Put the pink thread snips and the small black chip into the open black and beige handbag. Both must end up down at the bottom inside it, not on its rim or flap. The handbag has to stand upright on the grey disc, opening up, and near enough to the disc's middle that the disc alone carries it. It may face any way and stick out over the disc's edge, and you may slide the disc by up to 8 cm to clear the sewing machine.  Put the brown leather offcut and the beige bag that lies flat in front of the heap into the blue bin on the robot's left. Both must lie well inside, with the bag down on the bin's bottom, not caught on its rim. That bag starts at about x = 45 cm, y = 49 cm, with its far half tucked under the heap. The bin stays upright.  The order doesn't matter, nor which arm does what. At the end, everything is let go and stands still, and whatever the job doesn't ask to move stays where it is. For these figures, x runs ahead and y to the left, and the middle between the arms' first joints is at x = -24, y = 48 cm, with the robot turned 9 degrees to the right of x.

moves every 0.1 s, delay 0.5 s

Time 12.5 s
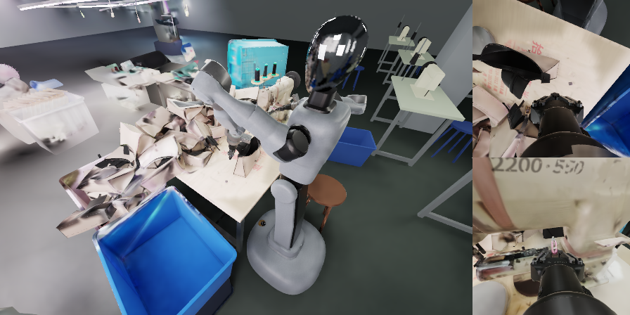C542 R589693630443550566576501565019e685627514 L491697463489597521477518404000e478552396

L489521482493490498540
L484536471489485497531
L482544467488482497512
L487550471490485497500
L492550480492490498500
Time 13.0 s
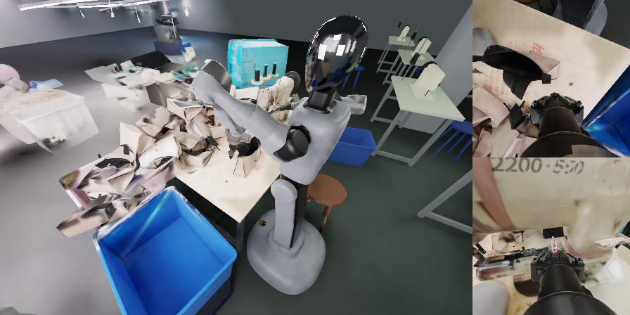C542 R589693630443550566576501565019e685627514 L492696465489597522477519404004e478552396

L496538490496495499500
L497525499e493523508
L497512501
L500504501
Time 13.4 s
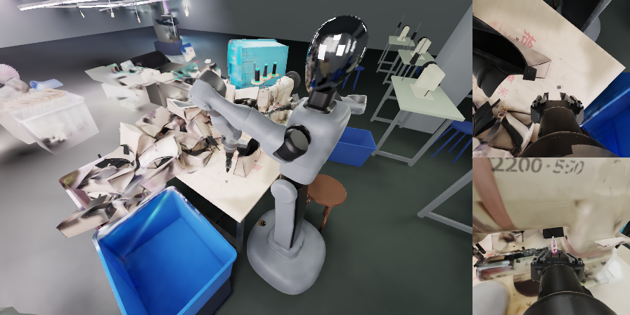C542 R589693630443550566576501565019e685627514 L487711453491599505499505400038e473561401

L499500502
L499500502
hold
hold
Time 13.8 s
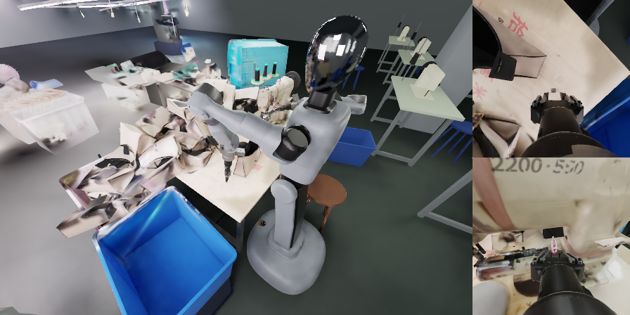C542 R589693630443550566576501565019e685627514 L485725449493600499505499400039e469572406

hold
hold
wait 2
L500503501500500496500
L501505501500501493500
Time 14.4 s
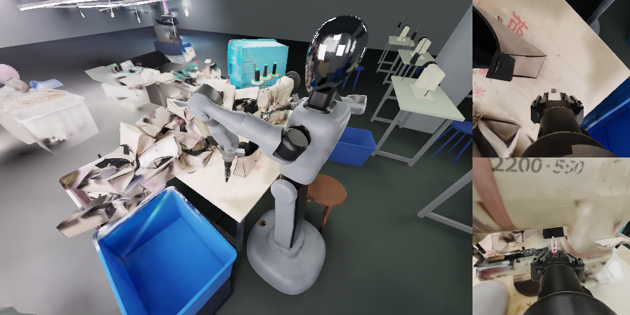C542 R589693630443550566576501565019e685627514 L485725449492600499505500400039e469573406

L498505500500501494500
L498505499500500497492
L498506498499499499492
L500505497499500500494
L500505498
L500506498
L500505498
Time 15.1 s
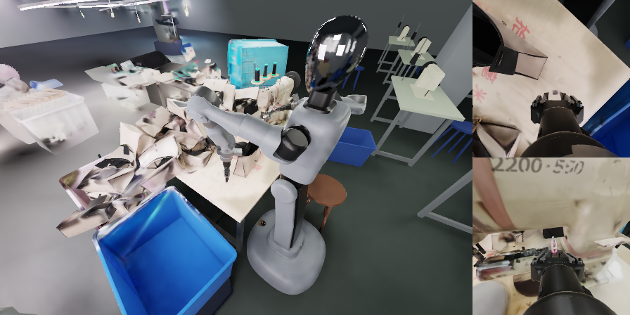C542 R589693630443550566576501565019e685627514 L486727450500600500504500400038e468574404

L499504498
L499503499
L499503498
L499502498
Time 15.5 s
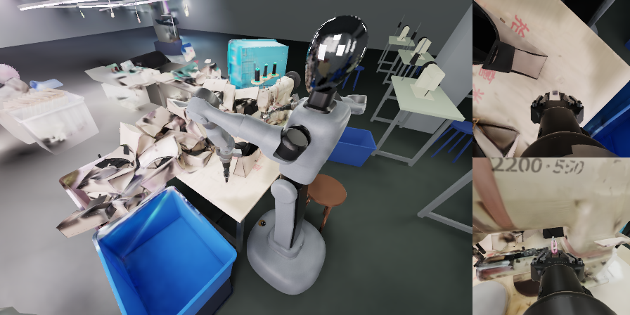C542 R589693630443550566576501565019e685627514 L486729450501600500504500400032e468576405

L500502498
L500502499
L500502499
L500500500
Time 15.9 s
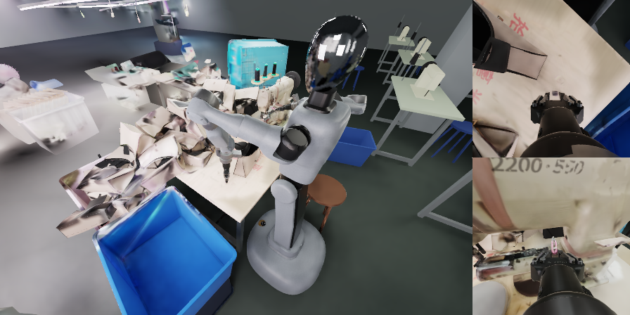C542 R589693630443550566576501565019e685627514 L485730450501600500504500400031e467577406

hold
L500499499
hold
hold
hold
L500500499
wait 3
L500507500
L500508500
L500506499500500500495
L500502499500500500495
L500503499500500500495
L500501499501500500494
L501501499500500500494
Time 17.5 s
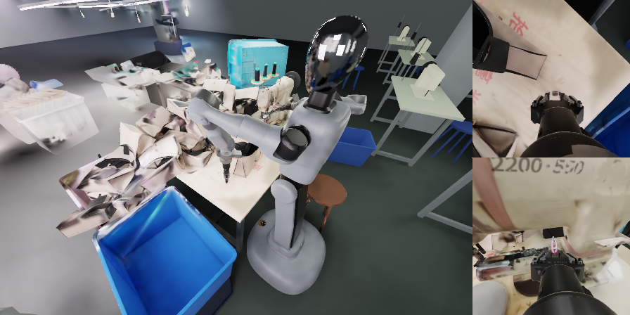C542 R589693630443550566576501565019e685627514 L485730450500600500504500400031e467577406

L500499499501500500494
L500499499501500500494
L500500499500500500494
L500500500500500500494
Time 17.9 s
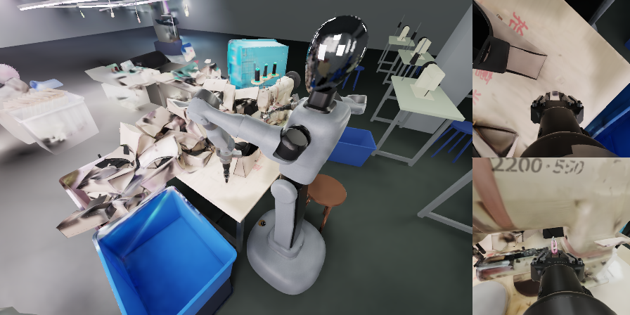C542 R589693630443550566576501565019e685627514 L485730450500600499504499400027e467577406

L500500500500500500494
L500500500500500500495
L500500500500500500495
L500499500500500500507
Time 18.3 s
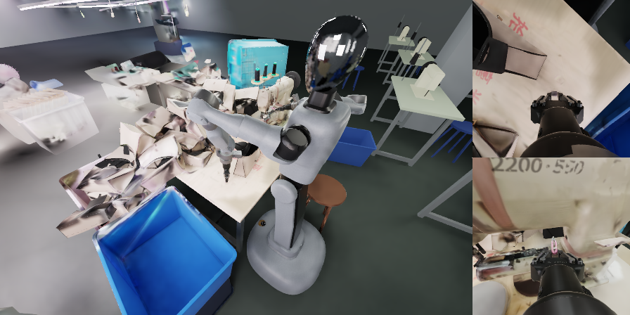C542 R589693630443550566576501565019e685627514 L486730450500600500504500400019e467577405

L500501500
hold
L500502500
L500504500
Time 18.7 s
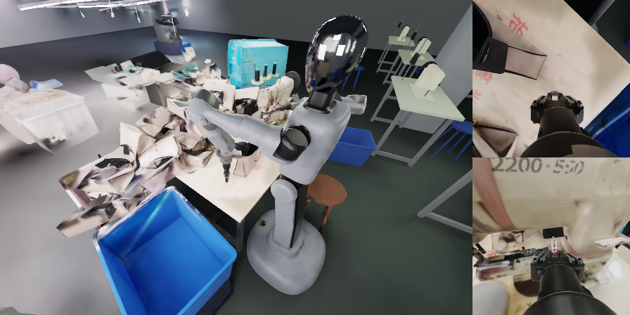C542 R589693630443550566576501565019e685627514 L486730450500600500504500400018e467577405

L500503500
L500500500
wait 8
L500499500
hold
hold
L500498500
L500497500
L500497500
L501498499
L501498499
L501498500
L500498500
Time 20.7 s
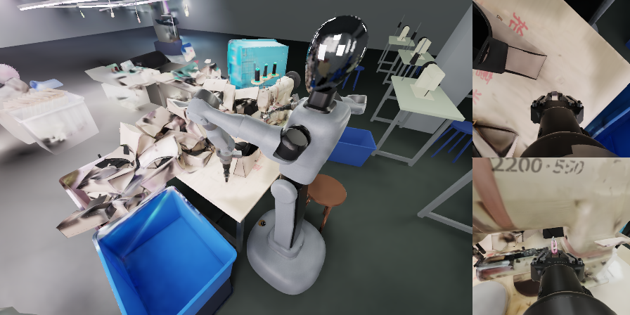C542 R589693630443550566576501565019e685627514 L485730450500600500504500400018e467577405

L501498500
L501498500
L501498499
L501498500
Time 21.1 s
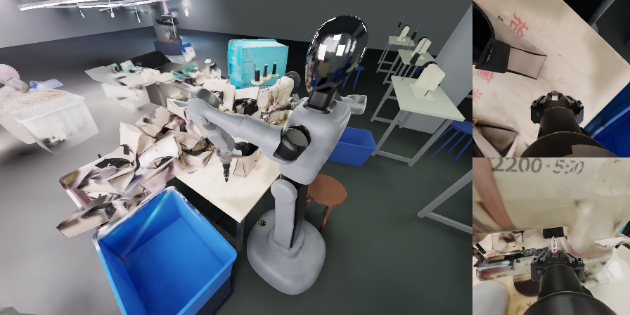C542 R589693630443550566576501565019e685627514 L485729450500600500504500400018e467576405

hold
hold
hold
L501496500
L500492500
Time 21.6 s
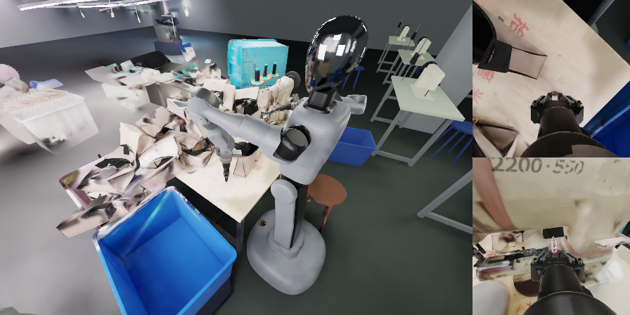C542 R589693630443550566576501565019e685627514 L485729450500600500504500400018e468576405

L500486501
L501481501
L502475506502501500500
L503472510503502501500
L505470515504503501500
L507469518505504501500
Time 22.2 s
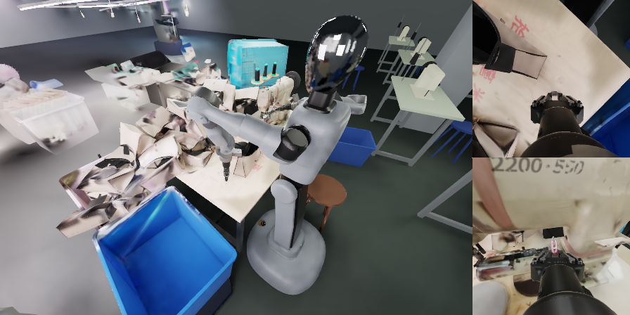C542 R589693630443550566576501565019e685627514 L485726450500600500504500400018e468574404

L507470520505504501500
L509471521506505501500e504488488
L510472523506505501500e503490489
L512473523506505501500
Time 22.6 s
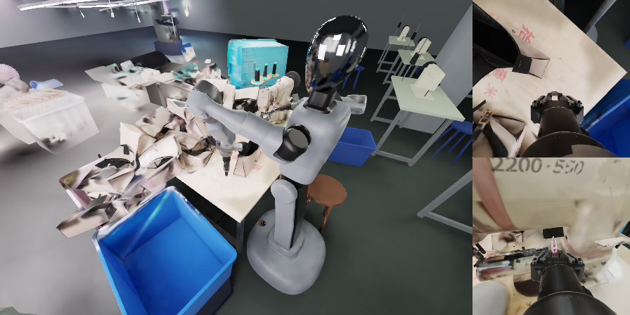C542 R589693630443550566576501565019e685627514 L486716453499600503502503400018e470567400

L514474524507506502500
L516476524508506502500
L519478524508507501500
L521480524507507501500
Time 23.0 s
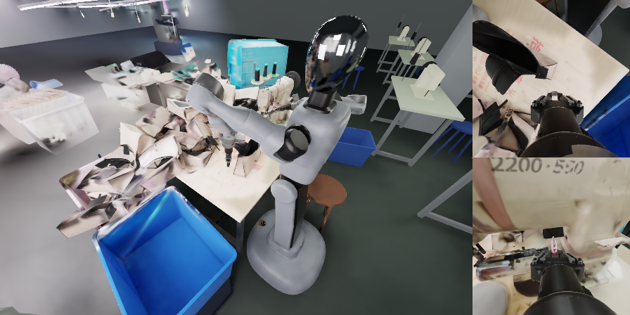C542 R589693630443550566576501565019e685627514 L489704461498599511496511401018e472560396

L524483523507508501500
L526486523508508501500
L516492513505505500500
L518495512504505500500
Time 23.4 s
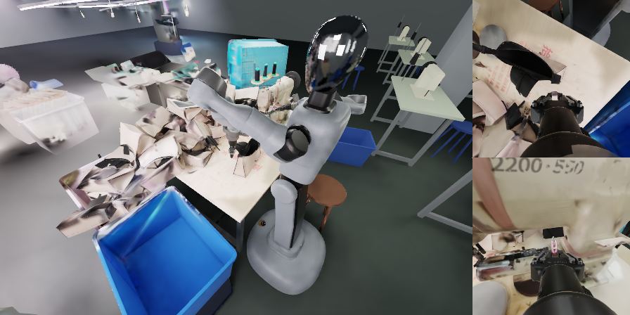C542 R589693630443550566576501565019e685627514 L495693471497598521488521403018e475556394

L524495518506507501500
L520498513504505500500e497506507
L520502511504505499500e495510508
L522502515505506500500
